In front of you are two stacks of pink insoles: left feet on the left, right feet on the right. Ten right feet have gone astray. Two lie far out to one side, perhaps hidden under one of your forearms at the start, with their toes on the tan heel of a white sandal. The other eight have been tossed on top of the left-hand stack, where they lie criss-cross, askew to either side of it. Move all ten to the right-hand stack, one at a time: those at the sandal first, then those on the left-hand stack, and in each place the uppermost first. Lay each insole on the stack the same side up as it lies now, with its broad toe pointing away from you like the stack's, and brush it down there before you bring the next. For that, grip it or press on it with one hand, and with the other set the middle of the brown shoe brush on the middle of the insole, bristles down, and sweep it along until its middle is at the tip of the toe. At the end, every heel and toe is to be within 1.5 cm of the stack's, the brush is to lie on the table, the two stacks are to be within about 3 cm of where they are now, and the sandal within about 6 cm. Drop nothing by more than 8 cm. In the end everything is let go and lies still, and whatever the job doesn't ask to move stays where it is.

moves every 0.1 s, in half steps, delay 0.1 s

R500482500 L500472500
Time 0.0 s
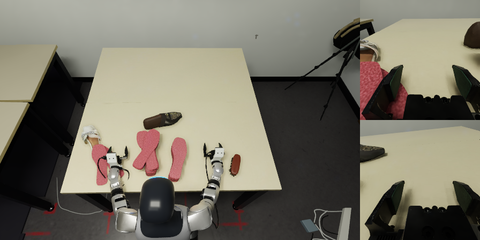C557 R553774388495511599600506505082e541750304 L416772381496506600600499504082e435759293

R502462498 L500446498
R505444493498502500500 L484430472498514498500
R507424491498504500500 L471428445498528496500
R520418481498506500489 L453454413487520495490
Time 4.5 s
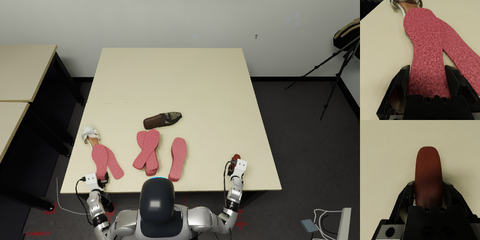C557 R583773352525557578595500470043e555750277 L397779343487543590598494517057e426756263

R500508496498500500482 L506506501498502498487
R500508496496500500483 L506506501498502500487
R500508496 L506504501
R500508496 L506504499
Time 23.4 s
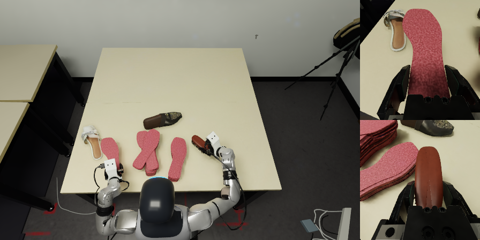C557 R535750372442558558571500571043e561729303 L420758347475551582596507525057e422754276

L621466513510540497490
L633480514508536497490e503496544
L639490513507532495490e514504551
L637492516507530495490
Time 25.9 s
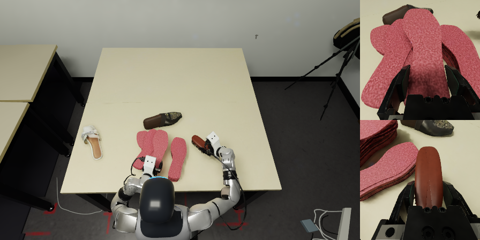C557 R535750372442558558571500571043e561729303 L478753352525546585596501471056e436755299

L591522489493512505490
L589528487495504507490
R477496497500498502490 L583530486499494508490
R457492491500496502490 L575530485503486510490
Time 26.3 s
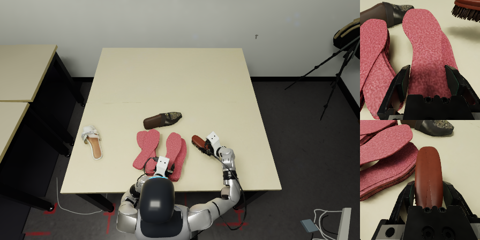C557 R535750372442558558571500571043e560730303 L493756350529550582594501466056e446757303

R421490481499490506490 L551532486501484510490
R400490474499488508490 L529538488499484508490
R393500465497486508490 L509536495499490506490
R396504460499486508490 L508528497e515514474
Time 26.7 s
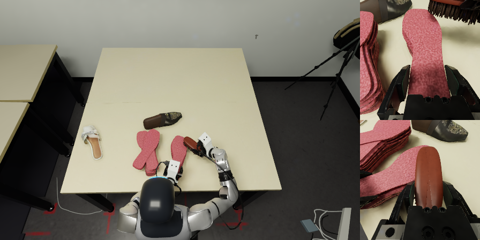C557 R521749369437556554567503574043e559732304 L500761348519551584596505474056e456759301

R421510465499490506490 L506514497e515512476
R440510471498492504490 L504504498
R470506486
R485502492
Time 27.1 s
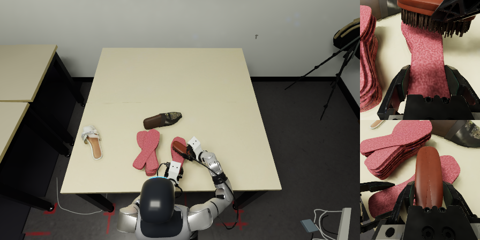C557 R508750364432554550562506578043e556737304 L501764348518551584597506476056e457760298

R496502498 L503500496
R496502498 L505500495
R496502498 L504500498
R496502498 L504500498
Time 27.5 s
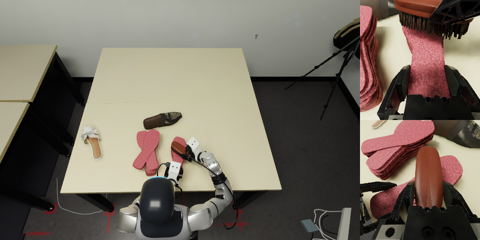C557 R508750363432554550562506578043e555737304 L501764348518551584597506476056e457761298

R496502498
hold
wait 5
R491510491500496500490
R480518482502490500490
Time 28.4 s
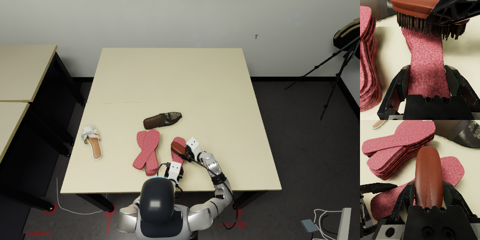C557 R507751363432554549562506579043e555738304 L501764348518551584597506475056e457761298

R478526485502490500490
R485528492504492500490
R494528499
R498526502
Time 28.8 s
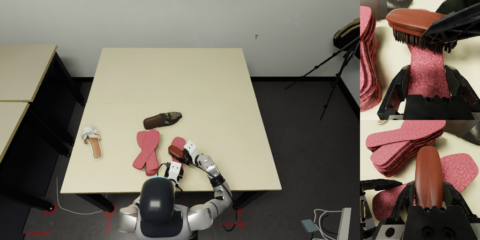C557 R504755360429554545557507582043e555740303 L501764348518551584597506475056e457761298

R501516510
R504512516500504498490
R508512531498508496490
R510510545498510496490
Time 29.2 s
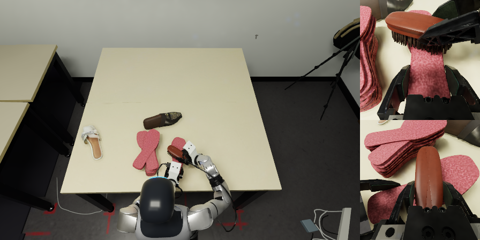C557 R503757362428552546557506582043e553741303 L501764348518551584597506475056e457761297

R514510565496514497490
R515512577496516497490
R514512585498518496490
R517512587498518496490
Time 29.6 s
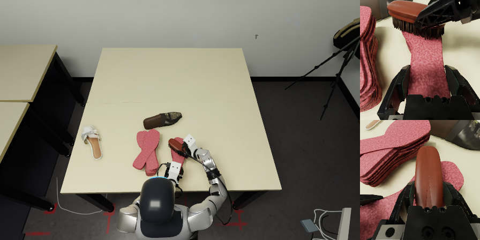C557 R504757373432553551563507578043e549738310 L501764348518551584597506475056e457761297

R518512580498516496490
R517514574495516495490
R515512559497512494490
R514514545497510494490
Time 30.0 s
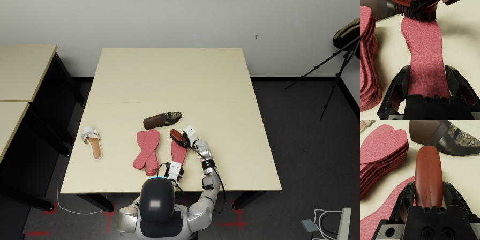C557 R505757387437553556569507572043e541733317 L501764348518551584597506475056e457761297

R513512525500506496490
R509510511
R506508501
R506508499497500494490
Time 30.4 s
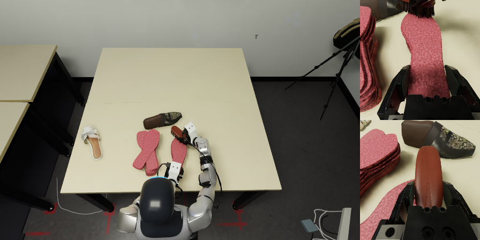C557 R506757391438552558571508570043e538730320 L501764348518551584597506475056e457761297

R504508500
R504508500
R504508500
R504506500
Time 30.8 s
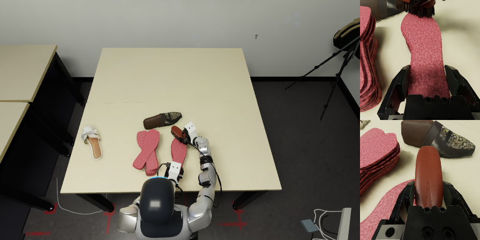C557 R506758391438553558571507570043e537730321 L501764348518551584597506475056e457761297

R504506500
R504506500
R502506500
R502504500
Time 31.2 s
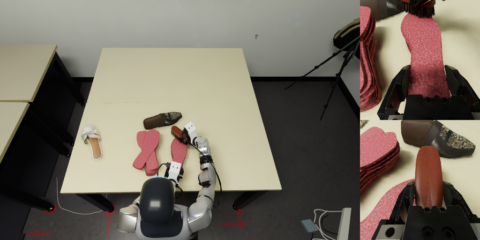C557 R506758391438554558571506570043e537730321 L501764348518551584597506475056e457761297

R502504500
R502504500
R502478498
R502454498
R526440479502500498490 L500500500500500500514
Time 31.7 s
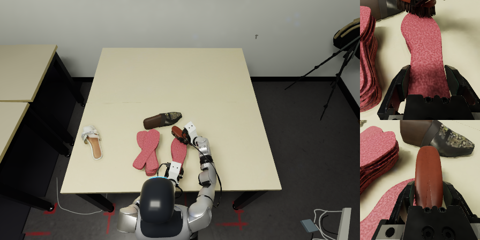C557 R507758391440556557572507569043e539729320 L501764348518551584597506475056e458761297

R542432463506496501490 L500498500
R558440447510490503490 L501478512502504500500e522498497
R567450439511488505490 L505456524506508499492e529492509
R569458439513488505490 L474448535512512501490
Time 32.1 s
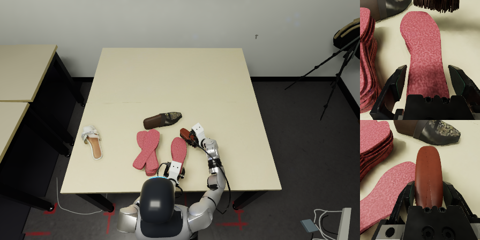C557 R520754384446561557575503567043e549729315 L502762349520551584596506473067e458760298

R566454444515490504490 L439454542515514504494
R547454458515490504490 L420466534513516505512
R533452470515490506490 L415470531513516505512
R508460487513490508490 L410478525510516503507
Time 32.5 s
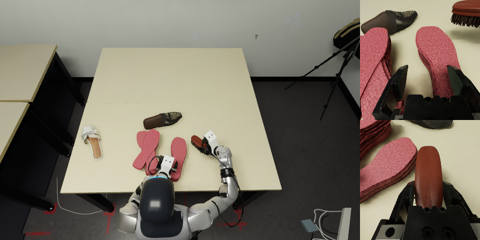C557 R535753373447563557574502568043e559729305 L491756356524545586594512467068e451758301

R496464498513492506490 L410478523510516501500
R486466504513492506490 L409482517505512493500
R488468503511494507490 L405484516503510490500
R490468503511494507490 L403486512498508486500e406458441
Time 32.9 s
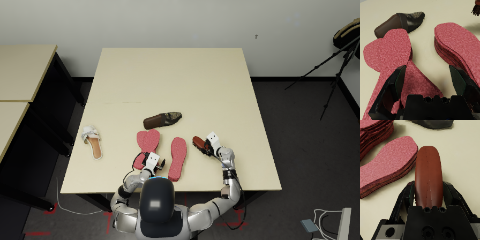C557 R536752372445562556572501569043e560729303 L475755358532544584590514458071e431753298

R491470505509496507490 L400488510498506484500
R492478503509496505490 L416490508496504482500
R496486502 L431486508498500484500
R496490500 L457482509503498490500
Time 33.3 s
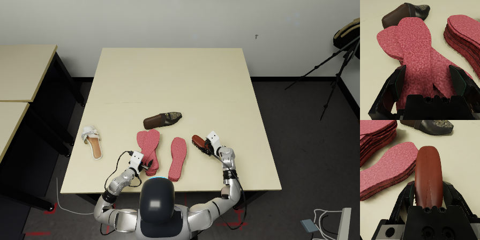C557 R535749372443558558571500570043e561729303 L460756358540546579588504453071e419747289

L475484509503496496500
L485486510506496499500
L487490508
L487490508
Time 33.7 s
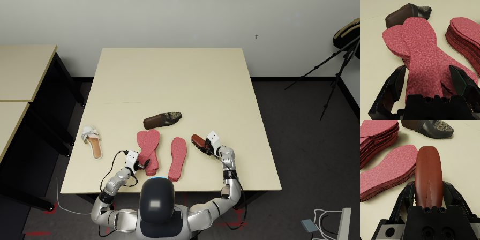C557 R534748373442557558570500571043e561729303 L457756359542545579588501453071e417746287

L487492506
L489494505
L494496503
L496498500
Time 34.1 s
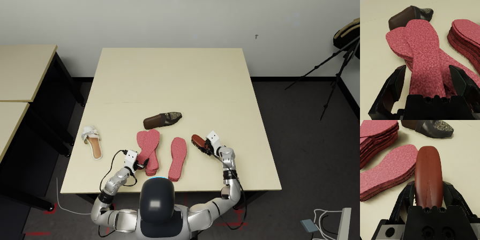C557 R535748372442557558570500571043e561729303 L456755359541544580589501454071e417746286

hold
hold
hold
hold
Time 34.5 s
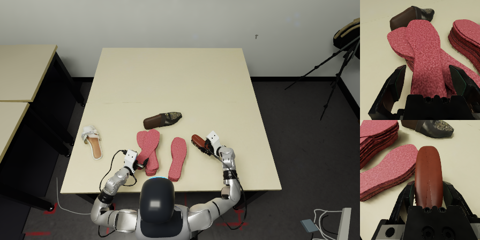C557 R535749372442557558570500571043e561729303 L456754360540543581589502455071e417746286

L502512500
L504520502
L504524502500502502500
L504524502
L504520502
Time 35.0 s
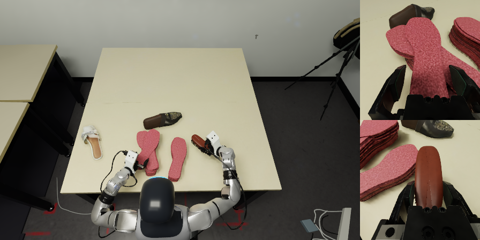C557 R535749372442557558570500571043e561729303 L456757360540543581589503454071e417746285

L504520500
L502520500
L502520500
L502514500
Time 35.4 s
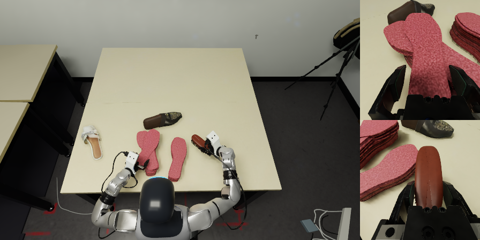C557 R535749372442557558570500571043e561729303 L456760360540543581589503454071e417747284

L502512500498500500472
L502510498496500500472
L502510498496500500483
L500510498496500500487
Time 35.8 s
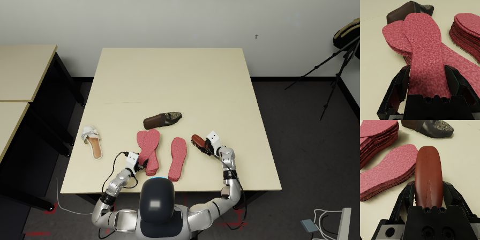C557 R535749372442557558570500571043e561729303 L456760360541542581589503454057e418748284

L500510498496500500488
L500508498496500500488
L500508498
L500506498
L500506498
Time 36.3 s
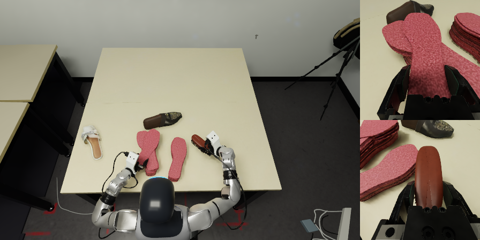C557 R535749372442557558570500571043e561729303 L456760360541543581589503454056e418748285

L500506498
L500504498
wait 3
L510484497
L519464494498498500490
L553464486496496497490
L582470478497498492490
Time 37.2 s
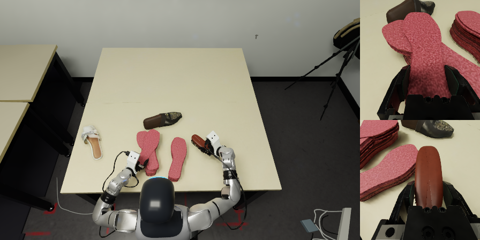C557 R535749372442557558570500571043e561729303 L458760359538547580590503456056e419748287

L600476476499498492490
L598482474499496494490
L598486476500494498490
L596490476502492500490
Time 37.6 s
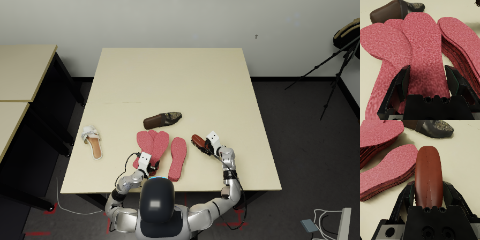C557 R535749372442557558570500571043e561729303 L473757356537548580591498459056e430754295

R479498496498498500490 L598494476502492502490
R457494491498494502490 L594498478504486503490
R423494481499490506490 L590500481505486505490
R400494474499486508490 L585500484507482507490
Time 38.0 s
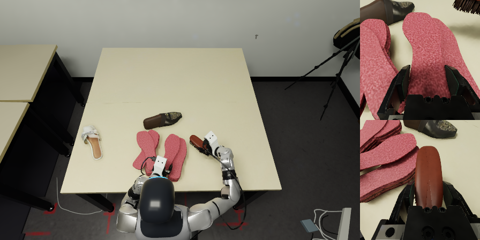C557 R530748371441558556569501572043e560729303 L490758351531550581593501464056e446759299

R391498467499486508490 L563506488509482505490
R399506462499488506490 L545514490508484503490
R421508467501490506490 L522514495508488499490e523510475
R440510471498492504490 L516508498505496493490e515510476
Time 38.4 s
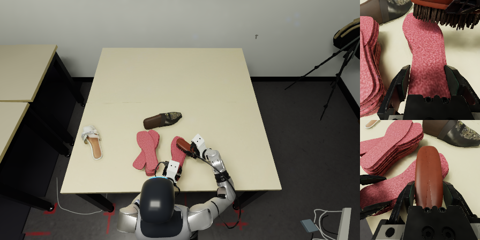C557 R513749366434555551563505577043e557734305 L500762349520550584596508473056e457761298

R470506486 L510500501505498493490
R483502492 L508494501
R496502498 L508494499
R496502498 L506494499
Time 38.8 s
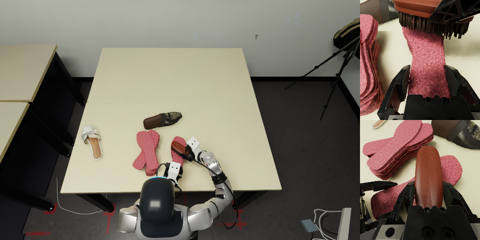C557 R508750363432555549562506579043e555736305 L500763349519548586596508475056e458762295

R496500500 L506494497
R496500500 L506492497
L506494497
L506494499
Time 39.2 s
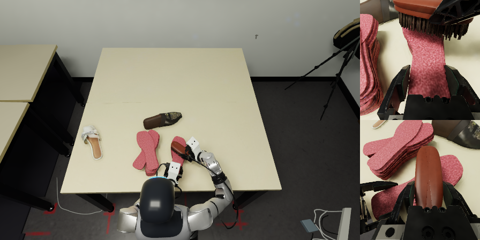C557 R507750363432554549561506579043e555737305 L500763349518548586597507475056e458762295

L506494499
L504494500
L502496500
L502496500
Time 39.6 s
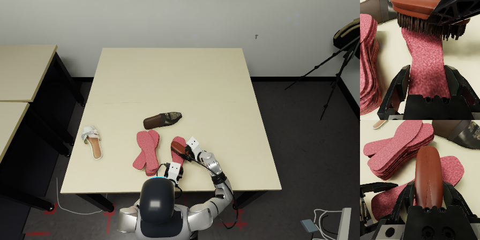C557 R507750363432554549561506579043e555737305 L501763349519547586597506475056e458762295

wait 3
R489510491500494500490
R480520484500490502490
R480530484500490502490
R484536488502492500490
R491532493
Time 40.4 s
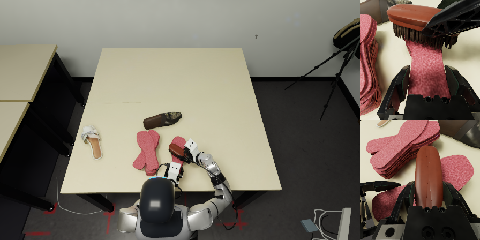C557 R504753362429553546558507581043e555738304 L501763349520547586597506475056e458762295

R497530494
R501518506
R503514512496502498490
R508514529496508497490
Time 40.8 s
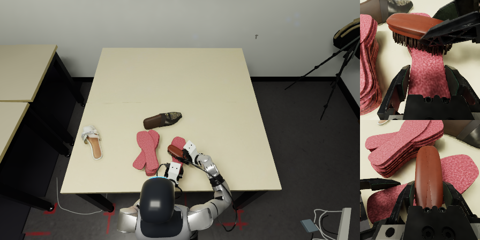C557 R503756362428552546556505583043e554740303 L501763349519547586597506475056e458762295

R509512539496510497490
R511514559496512497490
R513514571494514499490
R514516579494516499490
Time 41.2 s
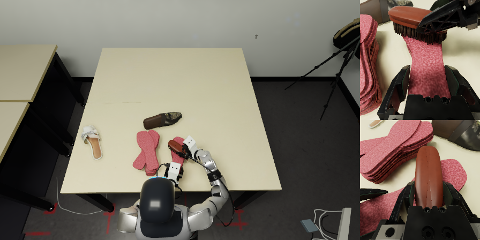C557 R504756370431552549561505579043e551738308 L501763349519547586597506475056e458762295

R516516583494518497490
R515516577496516497490
R514516569496514497490
R516518552496512497490
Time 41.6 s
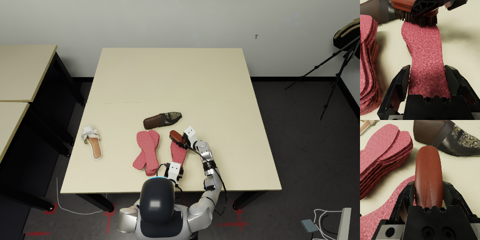C557 R505756385435553555567507574043e543734317 L501763349519547586597506475056e458762295

R515516542496510497490
R513514523498506496490
R509516507496504497490
R506512497
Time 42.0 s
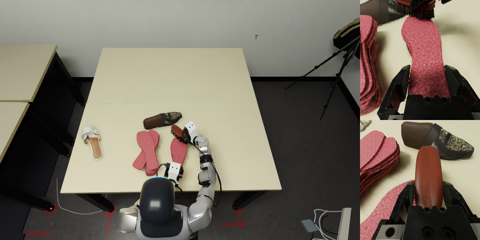C557 R506756392437552558571507570043e537729321 L501763349520547586597506475056e458762295

R503512496495500495490
R503512496495500495490
R503512496
R503512496
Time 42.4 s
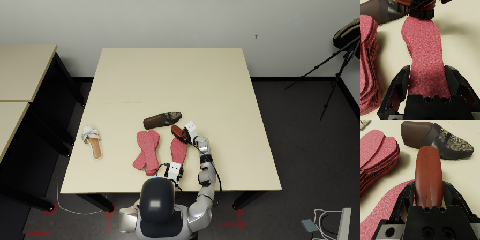C557 R506757392438553558571507570043e537729321 L501763349520547586597506475056e458762295

R504510498
R504508498
R504508498
R502506498
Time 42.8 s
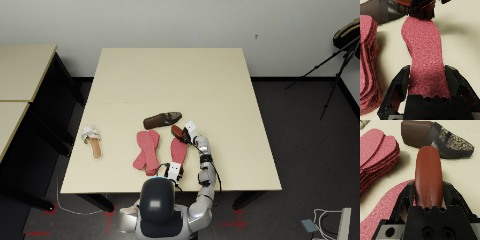C557 R506757392438554557571507570043e537728321 L501763349520547586597506475056e458762295

R502506498
R502506498
R502504498
R502504498
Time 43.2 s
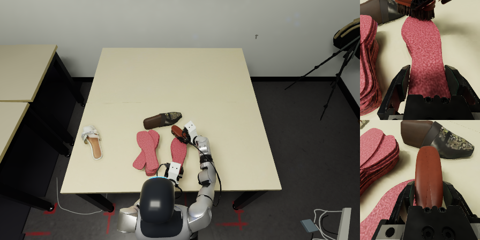C557 R506757392438554557571506570043e537729321 L501763349520547586597506475056e458762295

R502504500
R502504500
hold
hold
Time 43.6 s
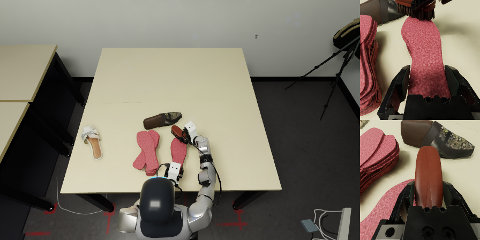C557 R506757392438554557571507570043e537729321 L501763349520547586597506475056e458762295

hold
R500476498
R500452498
R524440479502500500490 L498498500500500500514
R542426467508496501490
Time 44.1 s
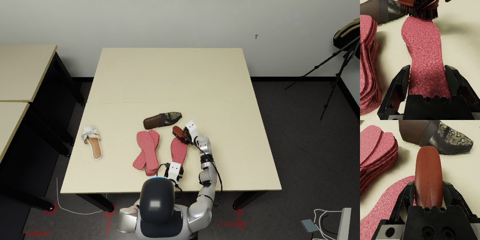C557 R509757390441558556572508568043e539728320 L501763349520547586597506475057e458762295

R563430452514494500490 L496476515506502499500
R566436446516490502490 L493454529512504497492e508490517
R565452440514488502490 L460452537518494496504e487496510
R568448445517488504490 L424466537522480497507
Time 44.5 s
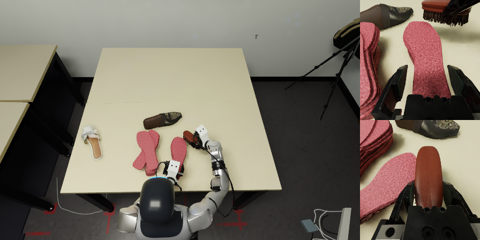C557 R525754380446563556574505567043e552729312 L501759351522544587596505474066e458761296

R547448460519488504490 L400476538524468497506
R531448476521490506490 L399478534522466495500
R505450493519490506490 L403480528515464494500
R496454502517492506490 L406486522511462495500
